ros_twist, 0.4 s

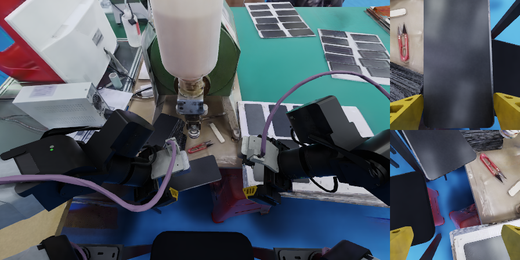R 200 -124 162, 15 56 -81, 97 -22 3, 90. L 183 72 144, 13 -54 -83, -96 -27 3, 71. Camera 58 5 561, 54 2 -84, 2 -100 -1

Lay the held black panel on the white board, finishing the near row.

right_twist: {linear: {x: -0.005, y: 0.033, z: 0.016}, angular: {x: -0.01, y: 0.01, z: 0.26}}
right_gripper: {position: 0.091}
left_twist: {linear: {x: -0.002, y: -0.040, z: -0.011}, angular: {x: -0.01, y: 0.00, z: -0.21}}
left_gripper: {position: 0.064}
